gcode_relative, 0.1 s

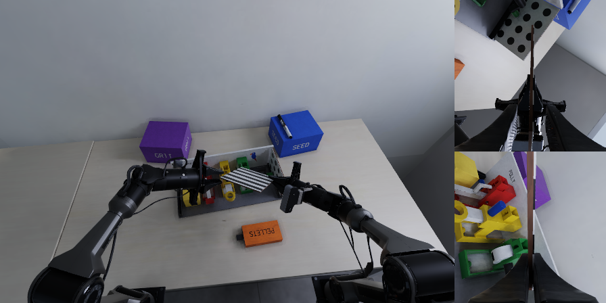R 317 -136 206, 65 71 -29, 60 -24 77, 4. L 296 47 280, 29 -83 -48, 60 -23 77, 26. Camera -77 17 874, 62 -1 -79, -6 -100 -3

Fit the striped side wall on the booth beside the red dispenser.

T1 G91 G1 X-0.6 Y0.0 Z-0.2 A0.0 B0.0 C0.0 S0.0
T2 G91 G1 X0.0 Y0.0 Z0.0 A0.0 B0.0 C0.0 S27.2
